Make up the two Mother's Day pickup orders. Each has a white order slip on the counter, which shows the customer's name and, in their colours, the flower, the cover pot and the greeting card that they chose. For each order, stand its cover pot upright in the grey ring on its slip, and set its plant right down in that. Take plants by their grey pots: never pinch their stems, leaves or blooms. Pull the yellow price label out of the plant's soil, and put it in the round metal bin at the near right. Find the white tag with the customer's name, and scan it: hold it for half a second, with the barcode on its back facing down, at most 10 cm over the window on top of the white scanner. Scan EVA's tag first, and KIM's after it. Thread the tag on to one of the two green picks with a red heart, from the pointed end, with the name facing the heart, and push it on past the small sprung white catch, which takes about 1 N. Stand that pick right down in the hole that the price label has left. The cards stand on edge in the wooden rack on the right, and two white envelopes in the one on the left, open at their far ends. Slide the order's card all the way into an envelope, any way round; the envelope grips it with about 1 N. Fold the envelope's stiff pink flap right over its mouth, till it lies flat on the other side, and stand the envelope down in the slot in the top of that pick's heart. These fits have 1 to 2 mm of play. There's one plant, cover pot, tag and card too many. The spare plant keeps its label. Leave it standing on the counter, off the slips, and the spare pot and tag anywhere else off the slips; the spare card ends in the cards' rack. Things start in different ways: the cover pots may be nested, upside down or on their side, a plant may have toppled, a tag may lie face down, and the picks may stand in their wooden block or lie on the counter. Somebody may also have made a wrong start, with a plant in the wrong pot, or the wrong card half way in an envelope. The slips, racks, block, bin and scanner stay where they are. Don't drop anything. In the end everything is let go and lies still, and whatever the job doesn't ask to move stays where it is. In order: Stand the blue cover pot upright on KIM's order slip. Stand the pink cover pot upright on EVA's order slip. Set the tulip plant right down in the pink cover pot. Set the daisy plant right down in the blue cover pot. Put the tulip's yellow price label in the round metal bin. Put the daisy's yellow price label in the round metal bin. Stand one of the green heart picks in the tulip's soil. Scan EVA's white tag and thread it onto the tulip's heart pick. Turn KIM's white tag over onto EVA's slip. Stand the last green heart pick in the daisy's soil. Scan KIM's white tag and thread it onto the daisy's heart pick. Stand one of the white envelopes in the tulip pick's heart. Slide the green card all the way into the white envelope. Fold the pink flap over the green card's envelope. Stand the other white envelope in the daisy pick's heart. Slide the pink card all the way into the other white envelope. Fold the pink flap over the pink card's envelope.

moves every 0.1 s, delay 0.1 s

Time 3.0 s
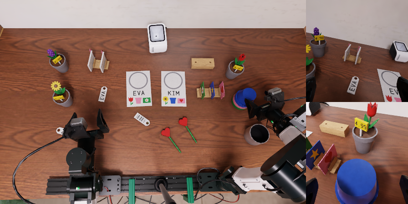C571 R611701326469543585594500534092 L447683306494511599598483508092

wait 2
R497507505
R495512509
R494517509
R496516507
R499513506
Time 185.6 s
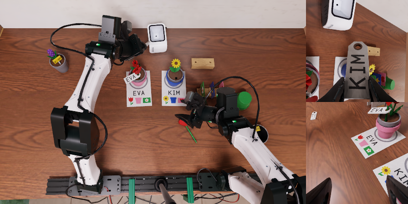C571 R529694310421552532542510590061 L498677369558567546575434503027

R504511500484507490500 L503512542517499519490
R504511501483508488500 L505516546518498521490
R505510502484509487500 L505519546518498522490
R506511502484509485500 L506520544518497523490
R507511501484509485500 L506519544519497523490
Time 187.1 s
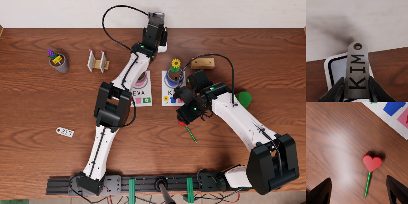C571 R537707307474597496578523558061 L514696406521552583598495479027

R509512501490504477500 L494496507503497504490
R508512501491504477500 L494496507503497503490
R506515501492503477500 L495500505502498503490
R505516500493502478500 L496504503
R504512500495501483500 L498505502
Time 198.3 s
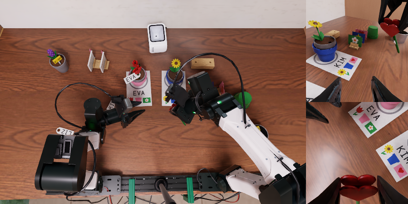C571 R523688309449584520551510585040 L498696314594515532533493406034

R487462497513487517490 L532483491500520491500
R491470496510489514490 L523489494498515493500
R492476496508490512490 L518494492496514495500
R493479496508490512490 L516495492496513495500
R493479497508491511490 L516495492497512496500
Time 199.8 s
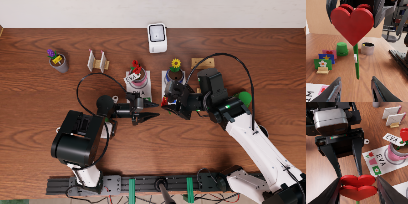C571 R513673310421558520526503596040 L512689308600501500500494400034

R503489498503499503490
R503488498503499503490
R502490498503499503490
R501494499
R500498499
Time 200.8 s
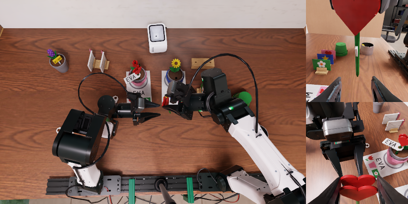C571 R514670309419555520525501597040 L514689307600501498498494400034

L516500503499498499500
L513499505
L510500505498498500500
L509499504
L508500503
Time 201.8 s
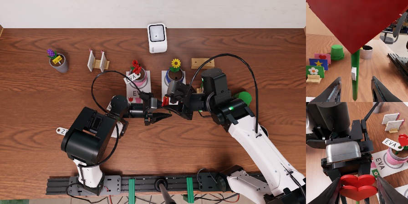C571 R514670309419555520525501597040 L523689307600500497497492400034

L500501503
L500501502
L500501502
hold
hold
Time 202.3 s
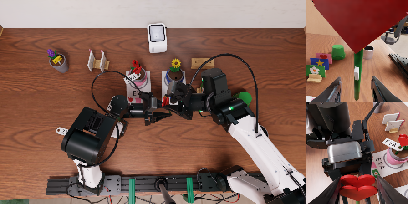C571 R514670309419555520525501597040 L523690308600500498498491400034

hold
hold
hold
L500500500500500499466
L500500500500500499466
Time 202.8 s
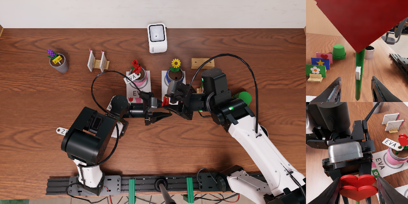C571 R514670309419555520525501597040 L523690308600500499499491400023

L500500500499500499490
hold
hold
hold
R500499500500500500523
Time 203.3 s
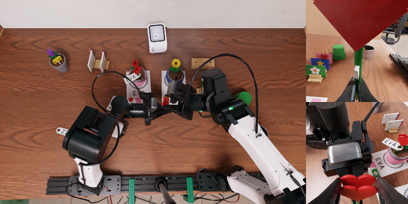C571 R514671309419555520525501597040 L524690308600500499499492400005

R500499500500500500523
R500499500500500500519
hold
hold
hold
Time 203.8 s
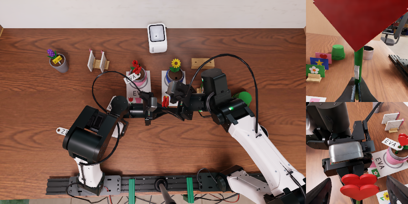C571 R514671309419555520525501597062 L524690308600499499499489401005

R498500502498500493500
R496501504496500486500
R495498510499500486500
R494500512500499484500
R497504508498500480500
R497504508498500478500
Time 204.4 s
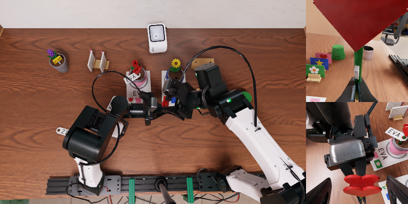C571 R514670309427567516526505597062 L524690308600499499499489401005

R499504510499500477500
R500505511499500477500
R500506511499501476500
R502505509499501477500
R505504507499500478500
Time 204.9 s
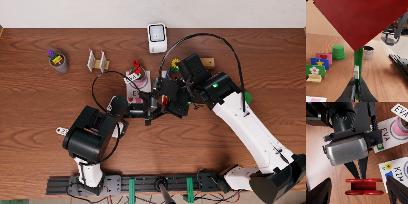C571 R514671308452587508526506596062 L524690308600499499499490400005

R504503507501501484500
R501503509502501491500
R500504507502501495500
R499504505500500496500
R498504504500500497500
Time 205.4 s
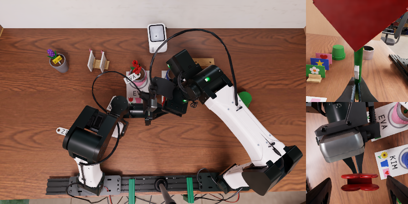C571 R516671309465593508526502597062 L524690308600499499499490400005

R497504504
R497503503
R498501502
hold
hold
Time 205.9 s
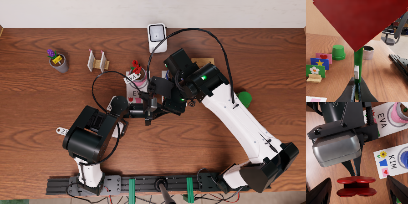C571 R515672310467594508526501597062 L524690308600499499499490400005

hold
hold
R500500499499500500460
R500500499499500500460
R500501500500500500460
R500500500500500500461
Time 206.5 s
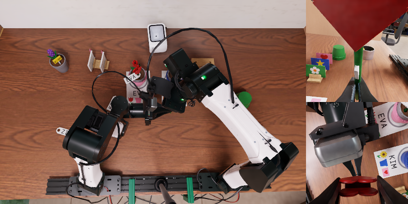C571 R515672310467594507526501597040 L524690308600499499499490400005

R500501500500500500461
R500501500500500500461
L500500499501501500530
L500500499501501500530
L500500499500501501518
hold
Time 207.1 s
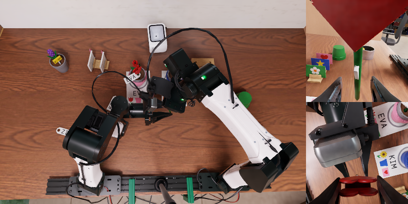C571 R515672310467594508526501597040 L524690308600499499499491400033

hold
L500497500
L485497498
L470496495
L459496492
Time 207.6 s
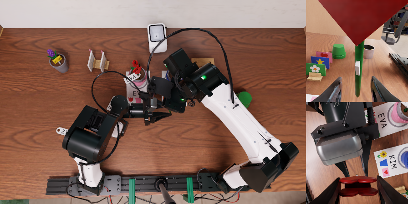C571 R515672310467594508526501597040 L522690308600500499499491400033

L470496489
L474503493497495503515
L474510499496487506515
L468512504498481508507
L467510509503479509500
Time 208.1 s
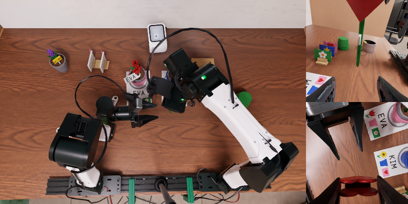C571 R515672310467594508526501597040 L509693307600505507508483402048

L464511512504477510500
L462513514504476511500
L459515514503476512500
L458517514502477513500
L457517514501477513500
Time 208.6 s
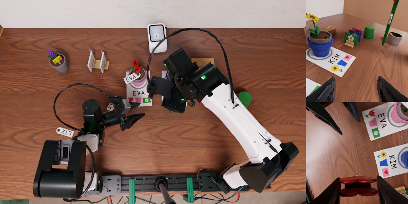C571 R515672310467594508526501597040 L494698312592519535538482409048

L456517514501477513500
L469513509501484510500
L468514508499484509500
L464516508497482510500
L471513505498485508500
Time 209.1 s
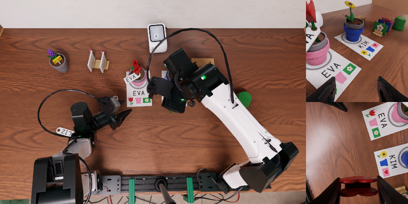C571 R515672310467594507526501597040 L481702317579530554559487420048

L470513506498484509500
L465516506496482509500
L460519507494478510500
L462519506494477510500
L472516503495482508500
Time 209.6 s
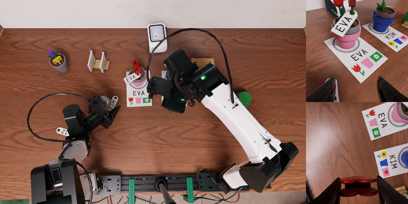C571 R515672310468594507526501597040 L467706321559541570578493438048

L479520501494484506500
L484523499494485505500
L487525498493486504500
L490527496492488503500
L493522496493490502500
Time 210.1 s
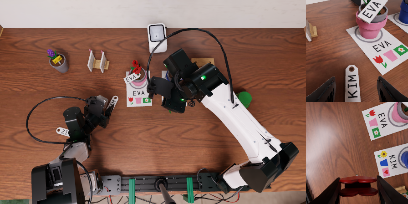C571 R515672310468594507526501597040 L460712323542547577588499452048

L495519497495493501500
L496516499497495500500
L498517499497496499500
L500517498497497499500
L500516498497498498500
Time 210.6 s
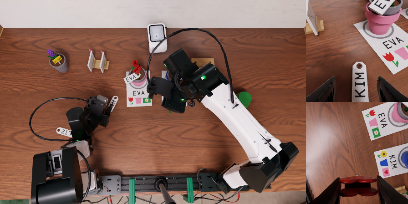C571 R515672310468594507526501597040 L458715325536548580590502457048

L500514496496498498500
L501511494496498498500
L501507495497498498500
L501507495497498498500
L501507494497498498500
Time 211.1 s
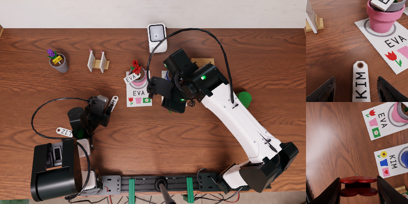C571 R515672310468594507526501597040 L458717326536549580591502458048

L501507494497499499500
L501506495497499499500
L501504497
L500504497
L500503498
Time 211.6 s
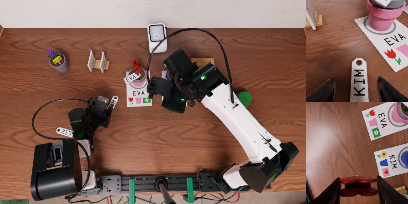C571 R515672310468594507526501597040 L458718325536550579591500459048

hold
hold
hold
L500508500
L501515500
L501520499
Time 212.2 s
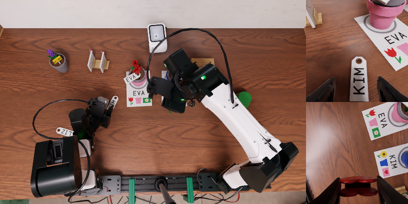C571 R515672310468594507526501597040 L458720325535550579591500459048

L501518498
L501514499
L501510500
L501509500
L501508501
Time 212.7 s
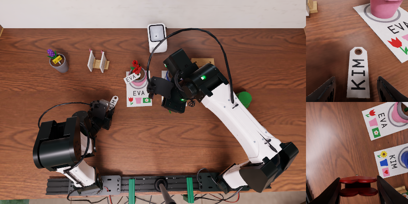C571 R515672310468594507526501597040 L458727324535551579591500459048

L501508500
L501507500
L501504501
hold
hold
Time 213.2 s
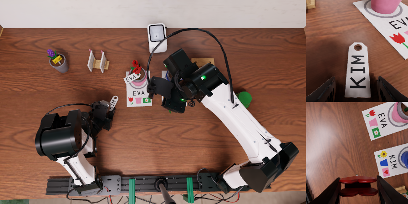C571 R515672310468594507526501597040 L459730324536551579591500459048

hold
L500501500501500499460
L500501500501500499460
L500501499500500499474
L500500499499500500474
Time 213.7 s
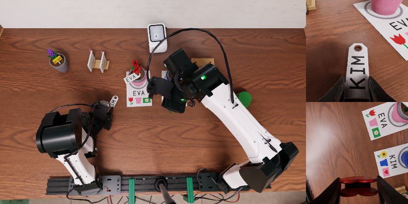C571 R515672310468594507526501597040 L459730325535549579591500459027

L500500499500500500474
R499491499504500506490 L500486503504501501490
R499482499508500512490 L499473507507501502490
R498474496510500515490 L503459507507503502490
R496469495510499515490 L506448507508505502490
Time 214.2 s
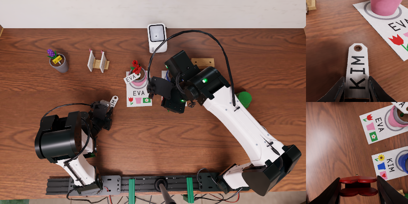C571 R514671310462592513526497597040 L459728324536551579591499459027

R495473496507499514490 L509444508509507502490
R495479497505499512490 L520447506510509502490
R495480498505499512490 L529453502509510501490
R495478498506499513490 L534458497508510501490
R498482497504500510490 L522467501508506501490
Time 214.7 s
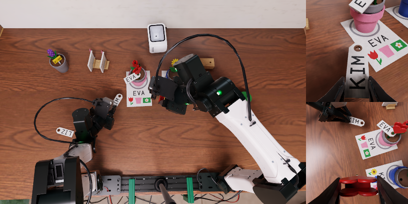C571 R511662310448582523524488596040 L466714321543551575587499451027

R498483499503500509490 L521466502508504501490
R496483502504500510490 L524468499505504500490
R494482504505500511490 L530462496506505500490
R498485502503501508490 L522464502508503499490
R501489499501501505490 L522464502507503499490
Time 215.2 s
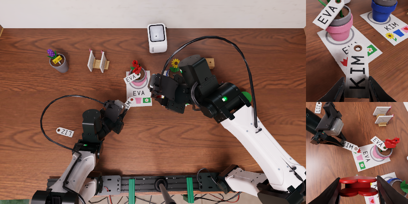C571 R508657311439574529525483595040 L478707315551550570581499442027

R502493499500501504490 L525465499505503499490
R502493499500500503490 L530459496506505499490
R503493499500500503490 L521462501508502498490
R503493499500500503490 L522468498505503499490
R502494499 L525476494501505500490
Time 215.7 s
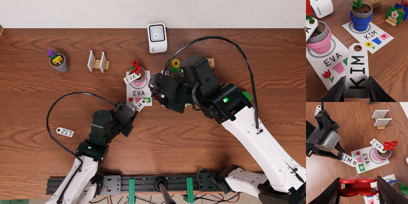C571 R507656312437572529526483595040 L489699311557551565576499434027

R501496499 L528476493501506500490
L519475499504503499490
R499507503498501499490 L509478504505500499490
R498513505496501498490 L502481507505498499490
R497517506495500497490 L502480508506498498490
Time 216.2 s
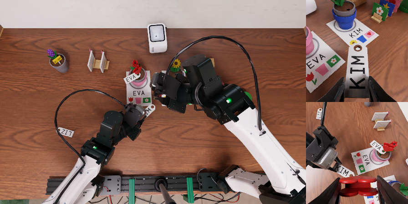C571 R508655311436571529526484595040 L497698306561555558570497429027

R496520507495500496490 L502479508506499498490
R495521507495500496490 L503479508506499498490
R496519507496500496490 L503479508507499498490
R496518506496500496490 L502483506505500498490
R496519506496500496490 L501491504503500499490
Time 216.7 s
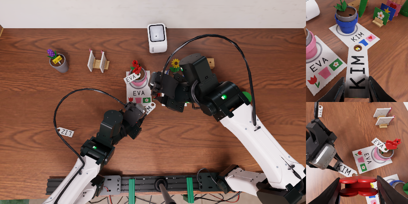C571 R507658312437573527526487596040 L497695307560553560571498430027

R496519506496500496490 L500495503
R497516505496500497490 L500498502
R497514505497500497490 L500498501
R498512504498500497490
R498511504498500498490
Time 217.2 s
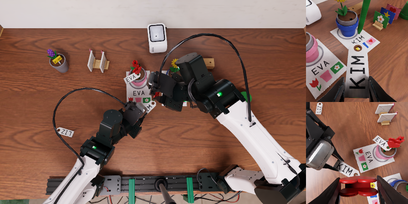C571 R507661313438575525526489596040 L497693308561551561571499430027

R498510503498500498490
R498510503498500498490
R498509503
R499506502
R499503501
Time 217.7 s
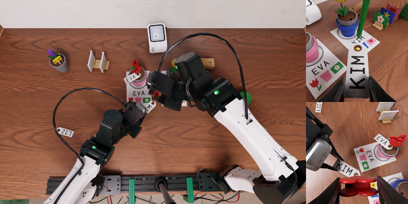C571 R506663314439576524526490596040 L497693308561551561571499430027

hold
hold
L499492501
L498485501
L498487500
L498495500
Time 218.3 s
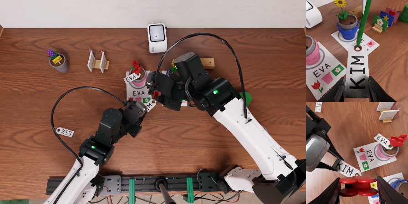C571 R506663314439576524526490596040 L498690308561550561571500430027

L498503499
L498504499
L498504499
L498504498
L500504498
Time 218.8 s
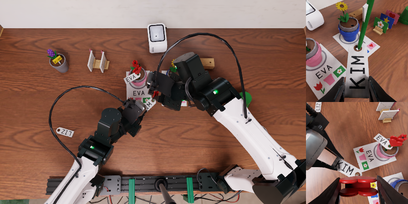C571 R506663314440576524526490596040 L497689309561550562571500430027

L500502499
L500502499
L501502499
L501501499
L501501499
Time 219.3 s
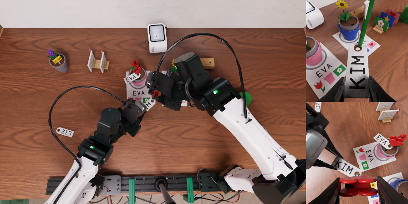C571 R506663314440576524526490596040 L497689309560551562571500430027

hold
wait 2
R500503501499500499490
R499506501
R499506501498500499490
R499506502
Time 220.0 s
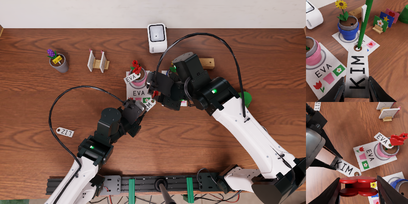C571 R506665315440577523526491596040 L497689308561551561571500430027

R499507502498500498490
R499507501
R499507502498500498490
R500507502
R500506502498500499490
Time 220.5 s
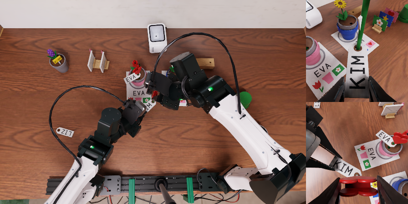C571 R505668315441578521526493596040 L497689308561551561571499429027

R500506502
R499508502498500498490
R498507501
R499507502498500498490
R500507502
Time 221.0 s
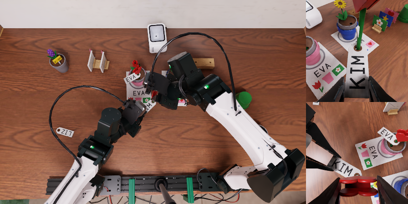C571 R505671316443580519525495597040 L497689308561551560571499429027

R500506502498500499490
R499506502498500498490
R499507502
R499505501
R500504501499500499490
